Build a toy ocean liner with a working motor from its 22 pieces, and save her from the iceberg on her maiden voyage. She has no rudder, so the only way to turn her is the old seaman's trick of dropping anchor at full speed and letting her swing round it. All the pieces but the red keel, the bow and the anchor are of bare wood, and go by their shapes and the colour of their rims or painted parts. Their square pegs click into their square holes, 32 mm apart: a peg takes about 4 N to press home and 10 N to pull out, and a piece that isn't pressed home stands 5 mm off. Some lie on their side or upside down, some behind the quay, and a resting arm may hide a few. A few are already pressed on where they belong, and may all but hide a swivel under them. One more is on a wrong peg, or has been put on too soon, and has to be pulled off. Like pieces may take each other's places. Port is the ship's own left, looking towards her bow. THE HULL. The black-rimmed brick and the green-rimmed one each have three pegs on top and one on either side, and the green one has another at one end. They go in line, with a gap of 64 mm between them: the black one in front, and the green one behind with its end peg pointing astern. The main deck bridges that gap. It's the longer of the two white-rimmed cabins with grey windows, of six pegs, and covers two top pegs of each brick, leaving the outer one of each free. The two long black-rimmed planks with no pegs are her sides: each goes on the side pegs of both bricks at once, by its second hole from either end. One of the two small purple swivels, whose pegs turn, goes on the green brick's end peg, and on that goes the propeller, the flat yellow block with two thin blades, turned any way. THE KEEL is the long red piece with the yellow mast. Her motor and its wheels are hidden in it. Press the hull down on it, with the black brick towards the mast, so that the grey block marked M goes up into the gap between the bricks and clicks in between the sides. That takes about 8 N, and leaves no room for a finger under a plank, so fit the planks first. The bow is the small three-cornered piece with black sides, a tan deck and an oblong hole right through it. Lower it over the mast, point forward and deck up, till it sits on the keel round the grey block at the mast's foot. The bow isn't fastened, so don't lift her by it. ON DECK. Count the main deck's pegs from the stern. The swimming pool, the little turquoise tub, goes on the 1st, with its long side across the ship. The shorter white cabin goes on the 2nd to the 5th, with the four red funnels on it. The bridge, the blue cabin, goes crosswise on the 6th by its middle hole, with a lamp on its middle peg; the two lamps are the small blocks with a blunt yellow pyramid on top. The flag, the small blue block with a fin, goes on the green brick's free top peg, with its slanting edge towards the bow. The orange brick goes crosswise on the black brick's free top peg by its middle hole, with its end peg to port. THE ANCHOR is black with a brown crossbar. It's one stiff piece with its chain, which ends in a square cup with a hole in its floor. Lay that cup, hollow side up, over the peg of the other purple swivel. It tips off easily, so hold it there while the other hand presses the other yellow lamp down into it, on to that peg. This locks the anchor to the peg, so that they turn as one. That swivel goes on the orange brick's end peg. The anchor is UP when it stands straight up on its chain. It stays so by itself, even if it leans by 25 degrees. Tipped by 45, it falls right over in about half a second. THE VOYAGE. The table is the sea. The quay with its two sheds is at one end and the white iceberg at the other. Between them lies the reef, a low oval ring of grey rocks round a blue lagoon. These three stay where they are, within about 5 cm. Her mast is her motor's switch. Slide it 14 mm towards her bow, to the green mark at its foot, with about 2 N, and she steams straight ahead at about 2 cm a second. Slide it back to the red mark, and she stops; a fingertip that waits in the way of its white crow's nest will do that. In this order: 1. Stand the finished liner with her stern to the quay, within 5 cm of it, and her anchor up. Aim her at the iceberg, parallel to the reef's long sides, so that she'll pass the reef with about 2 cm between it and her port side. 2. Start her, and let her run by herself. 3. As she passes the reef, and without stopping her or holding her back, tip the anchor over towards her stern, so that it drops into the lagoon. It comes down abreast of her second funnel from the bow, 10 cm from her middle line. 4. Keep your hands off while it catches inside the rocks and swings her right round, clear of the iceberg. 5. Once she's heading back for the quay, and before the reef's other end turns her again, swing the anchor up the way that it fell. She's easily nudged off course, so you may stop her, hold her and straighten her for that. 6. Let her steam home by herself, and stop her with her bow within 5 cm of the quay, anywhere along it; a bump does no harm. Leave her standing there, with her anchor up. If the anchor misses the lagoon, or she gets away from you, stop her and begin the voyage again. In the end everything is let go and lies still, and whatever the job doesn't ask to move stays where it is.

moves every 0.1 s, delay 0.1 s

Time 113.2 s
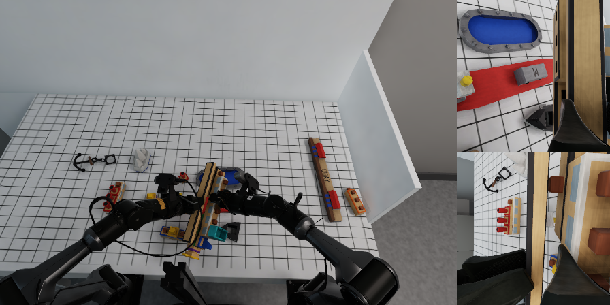C557 R497703336427556539560580496031 L485698336561564546578444473031

L501513494496501502490
L501515493495501502490
R500498500 L500515493495501502490
R500498500 L500514493495501502490
R500498500 L500513493496501502490
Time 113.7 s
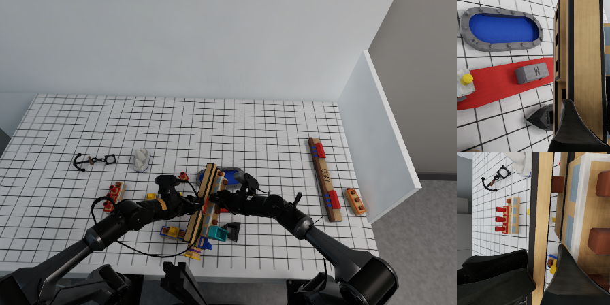C557 R497703337427557539560580496031 L486699336561565546579444474031

R499497500 L500513493496501502490
R500497500 L500513493495501502490
R500497500 L500513493496501502490
R500497500 L500513493496501502490
R499497500 L500513493495501502490
R499497500 L500513493495501502490
R500497500 L500513493496501502490
R500497500 L500513493496501502490
R500497500 L500513493496501502490
R500497500 L500513493496501502490
R500497501 L500513493495501502490
R500496501 L500511493496501502490
R499495501 L500510494496501502490
R499495500 L500509494496501502490
R499495500 L500509494496501502490
R499494501 L500509494497501502490
R499494501 L499509494497501502490
R499494501 L499508494497501502490
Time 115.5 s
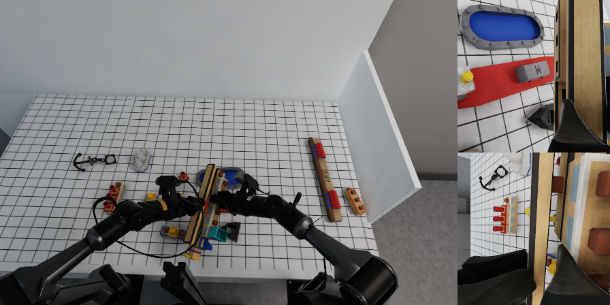C557 R497704336428557538561579496031 L486700335561565545579444474031

R499494501 L499508494497501502490
R500494501 L499508494497501502490
R500494502 L499508494496501502490
R499494501 L499508494497501502490
R499494501 L499508494497501502490
R499494501 L499508494497501502490
R499494501 L497502496
R499494501 L494496497498501501490
R499494501 L491491499499500500490
R499494501 L490485500
R499494501 L491486499500500498490
R500496500 L491488498501499496490
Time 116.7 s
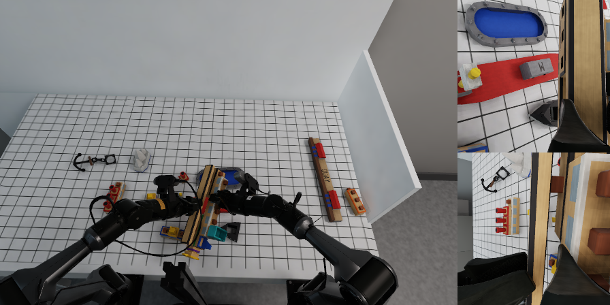C557 R496703337427556539559581494031 L483700335560567543580445476031

R501498500 L495489498501499496490
L496492499501499497490
L497493500
L498493500
L498493499
